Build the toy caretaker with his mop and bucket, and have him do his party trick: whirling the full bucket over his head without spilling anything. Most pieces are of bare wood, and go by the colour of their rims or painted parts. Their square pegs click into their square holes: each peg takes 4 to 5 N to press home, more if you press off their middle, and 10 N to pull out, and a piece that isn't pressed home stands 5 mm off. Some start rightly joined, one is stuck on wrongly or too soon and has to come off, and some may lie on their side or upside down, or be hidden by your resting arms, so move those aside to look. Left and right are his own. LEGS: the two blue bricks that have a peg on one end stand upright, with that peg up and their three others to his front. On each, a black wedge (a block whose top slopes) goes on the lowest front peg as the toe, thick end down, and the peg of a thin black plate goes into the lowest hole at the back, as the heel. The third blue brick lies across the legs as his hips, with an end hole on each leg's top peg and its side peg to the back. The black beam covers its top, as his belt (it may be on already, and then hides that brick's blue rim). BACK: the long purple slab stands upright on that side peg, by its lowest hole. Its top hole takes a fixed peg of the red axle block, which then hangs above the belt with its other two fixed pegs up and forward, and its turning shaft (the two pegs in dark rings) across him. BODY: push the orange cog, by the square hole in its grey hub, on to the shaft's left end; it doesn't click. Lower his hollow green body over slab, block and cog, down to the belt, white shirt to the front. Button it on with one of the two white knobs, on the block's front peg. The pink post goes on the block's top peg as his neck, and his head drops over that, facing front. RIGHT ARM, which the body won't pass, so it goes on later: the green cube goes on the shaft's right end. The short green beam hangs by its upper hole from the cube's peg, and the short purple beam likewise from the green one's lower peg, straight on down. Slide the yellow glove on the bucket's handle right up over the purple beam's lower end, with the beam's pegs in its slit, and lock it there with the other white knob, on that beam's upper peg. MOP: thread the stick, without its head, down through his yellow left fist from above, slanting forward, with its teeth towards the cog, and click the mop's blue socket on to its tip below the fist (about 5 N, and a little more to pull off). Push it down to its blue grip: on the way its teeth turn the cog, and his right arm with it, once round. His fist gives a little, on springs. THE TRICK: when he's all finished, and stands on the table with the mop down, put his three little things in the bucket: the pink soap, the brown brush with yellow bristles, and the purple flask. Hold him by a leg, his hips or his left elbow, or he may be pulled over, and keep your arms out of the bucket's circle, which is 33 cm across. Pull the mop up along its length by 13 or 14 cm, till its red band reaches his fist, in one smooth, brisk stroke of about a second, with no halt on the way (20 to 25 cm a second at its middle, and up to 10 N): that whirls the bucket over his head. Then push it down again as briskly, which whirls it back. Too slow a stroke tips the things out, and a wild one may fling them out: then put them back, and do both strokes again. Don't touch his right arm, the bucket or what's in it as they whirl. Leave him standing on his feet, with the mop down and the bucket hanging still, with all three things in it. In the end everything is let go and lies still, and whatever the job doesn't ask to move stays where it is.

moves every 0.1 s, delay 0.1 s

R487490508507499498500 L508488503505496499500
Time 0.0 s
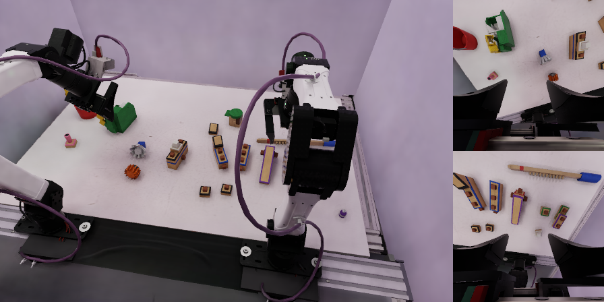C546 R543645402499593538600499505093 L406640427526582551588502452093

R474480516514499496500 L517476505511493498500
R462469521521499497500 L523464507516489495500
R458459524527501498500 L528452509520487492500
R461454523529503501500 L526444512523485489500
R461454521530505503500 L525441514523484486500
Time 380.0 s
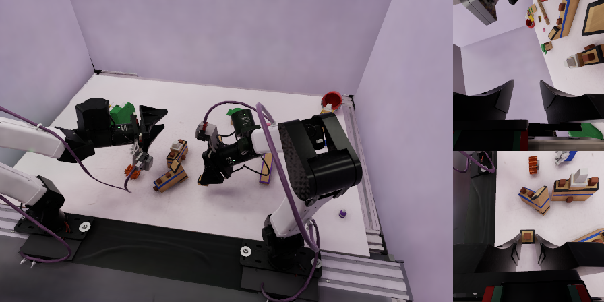C546 R481667384415553508520518596031 L457637414592517535477596515061

R498491504 L501489501504499497500
R498492504 L502489500504500497500
R498492504 L502490500504500497500
R499493503 L502490500504500497500
R499494502 L502490500504500497500
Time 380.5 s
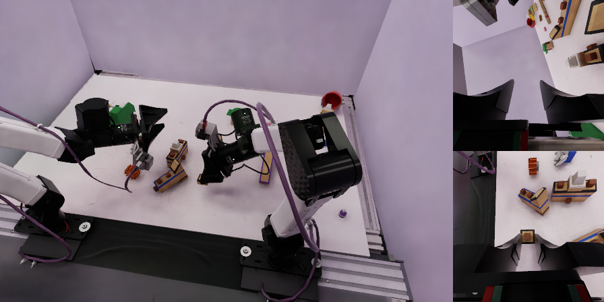C546 R480666385415552508520518596031 L457637414592517535477596515061

R499494502 L502490500504500497500
R499494502 L502490500504500497500
R499494502 L501491500503500497500
R499494502 L501493501503499497500
R499494502 L500496501
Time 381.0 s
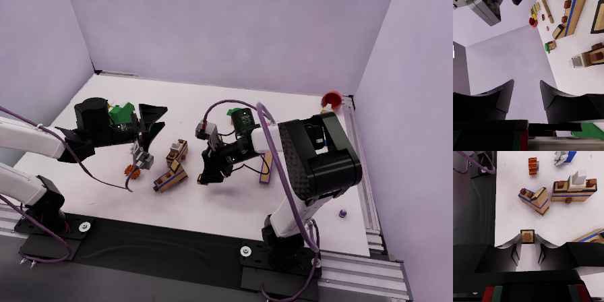C546 R480666385415553508520518596031 L458635414592514536479596518061

R499494502
R499495502
R499496501 L500502501
R500497500 L500503501
R500497500 L500503501
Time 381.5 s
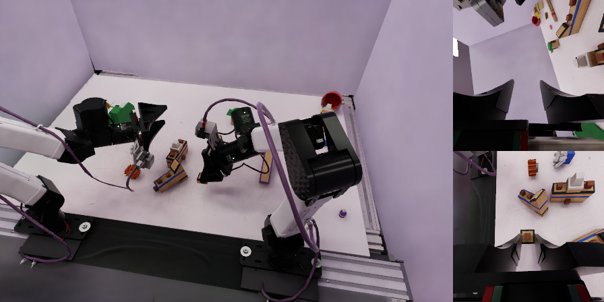C546 R480666385415552508520518596031 L458634414593511536481596519061

R500497500 L500504500
R500497500 L500504501
R500497500 L500504500
R498494503495504501490 L500504501
R497491506488508500490 L500504501
R496489509481512500490 L500504501
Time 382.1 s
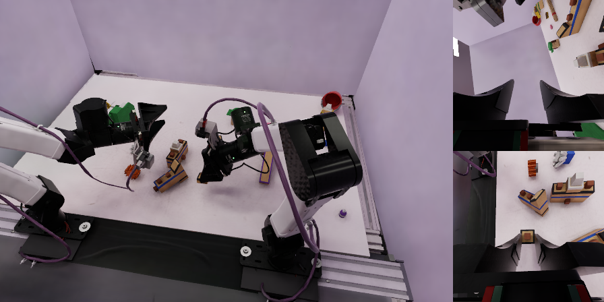C546 R480664386415552509522521595031 L458634414593511536481596520061

R496490509477514499490 L500504501
R497496506474515498490 L500504501
R498499504472516497490 L500504501
R498498505472516497490 L500503501
R497496506472516498490
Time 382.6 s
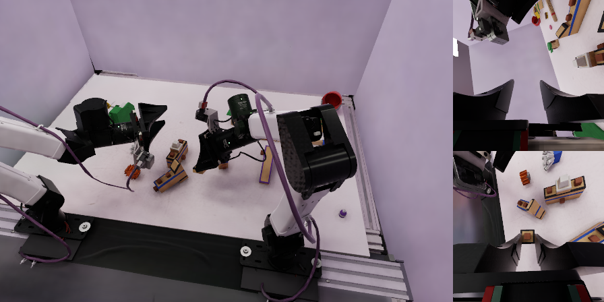C546 R478659390416554509535540584031 L458634414593512536480596519061

R497496506472516498490
R497496506472517498490
R497496506472517497490
R497496507472517497490
R497495508472518497490
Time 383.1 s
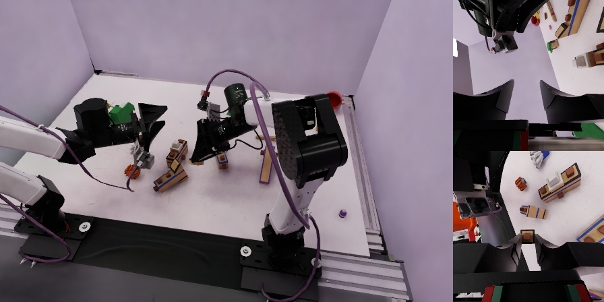C546 R476654394419558508551563559031 L458635414592512536480596519061

R497496508472518497490
R497496507473518497490
R496496508473518496490
R496496509473518496490
R496496510473518496490
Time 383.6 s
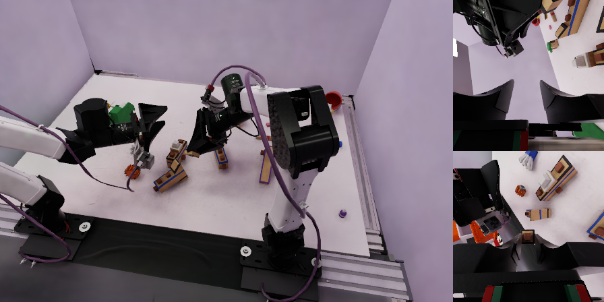C546 R473650398422562507561574528031 L458635414592512536480596519061

R497497510473519496490
R497498509473519496490
R497498510474519496490
R497498511474519496490
R497498512474519496490
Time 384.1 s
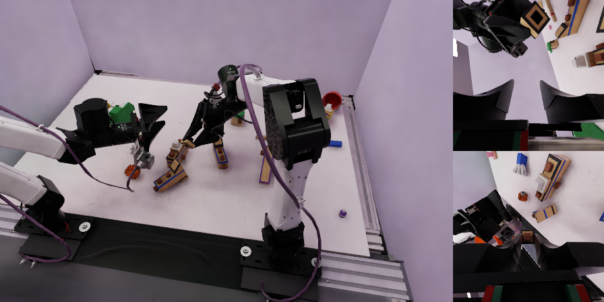C546 R471646403425565505565576494031 L458635414592512536480596519061

R497499512474519496490
R497499512474519496490
R498500512474520495490
R498500513474520495490
R499501513474520495490
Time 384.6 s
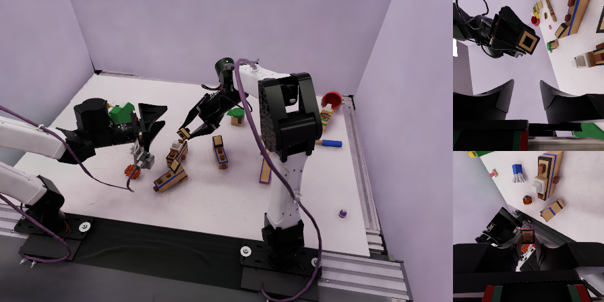C546 R469642408427569503562568461031 L458635414592512536480596519061

R499502514474520495490
R500503514474521494490
R500503514474521494490
R501503514475521494490
R502506509480516495490
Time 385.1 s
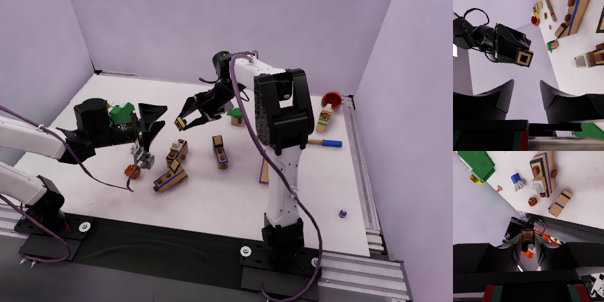C546 R467639413431572501553552433031 L458635414592512536480596519061

R503507508481515495490
R503509508483514495490
R503508510483514495490
R503508511483514495490
R503508510483514495490
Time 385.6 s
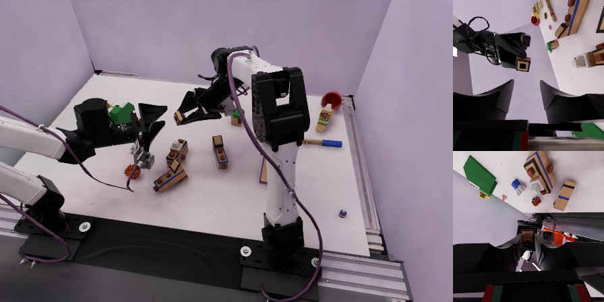C546 R466638417433574500543538418031 L458635414592512536480596519061

R504508510483514495490
R504509507486511496490
R505510504490508496490
R505511502493505497490
R505511502494504497490
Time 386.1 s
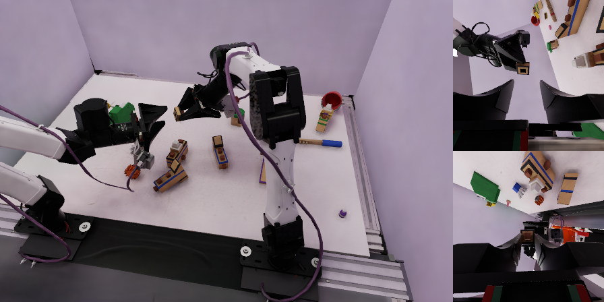C546 R466637419434575498534528410031 L458635414592512536480596519061

R505511502495503497490
R505511501496502497490
R505511501496501497490
R505510502497501497490
R505510502497501498490
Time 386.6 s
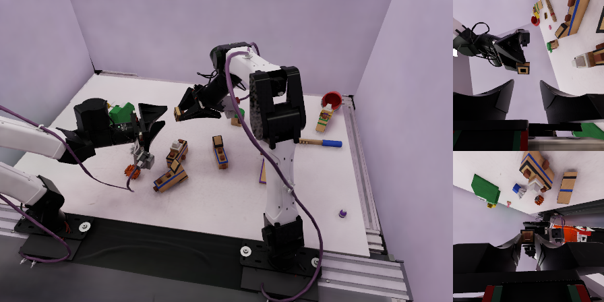C546 R466638419435576498533526409031 L458635414592512536480596519061

R505510502497501498490
R505511502497501498490
R505511502497501498490
R505511502497501498490
R505511502497501498490
R505511502497501498490
R504510501497501498490
R503508500
R502504499
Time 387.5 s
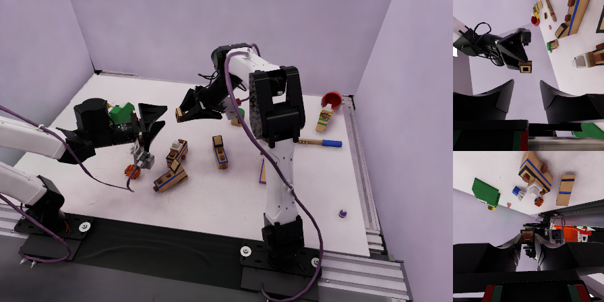C546 R467640420436577497532524408031 L458635414592512536480596519061

R501502498
R501502498
R501502499
R501502499
R501502499
R501502499
R501502499
R501502499
L508500501498501501500
L514501502497501501500
L517500503497501500500
L519493505
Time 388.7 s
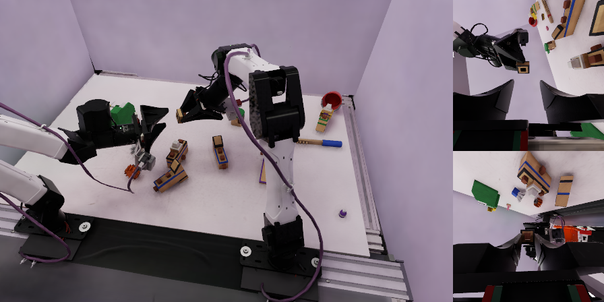C546 R467640419436577497532523408031 L459638414592515536478596516061

L517486507
L516481507502500496500
L516481507503500496500
L516481506503500496500
L516482506503500496500
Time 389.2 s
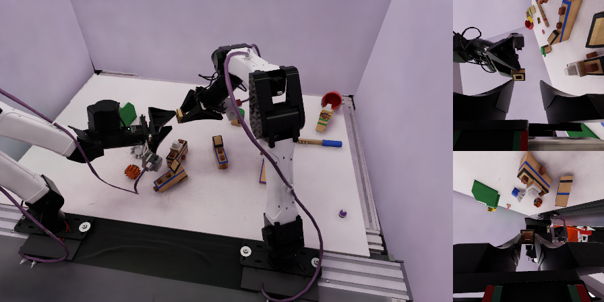C546 R467640419436577497532523408031 L463640415592518535476596513061

L514483506503500496500
L512481505503500496500
R498500498 L510481504503501496500
R497500497 L509481503503501496500
R497500497 L508480502503501496500
